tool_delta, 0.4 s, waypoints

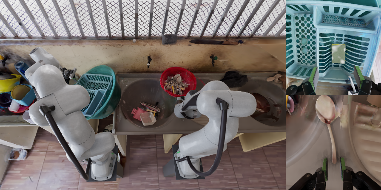R 354 1194 507, 1 100 -4, 97 0 24, 28. L -493 955 644, 34 94 -6, -15 -1 -99, 76. Camera 1217, 1 86 51, 100 -2 0

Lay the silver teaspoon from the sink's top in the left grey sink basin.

R505500505500499500499 L500499500501500500499
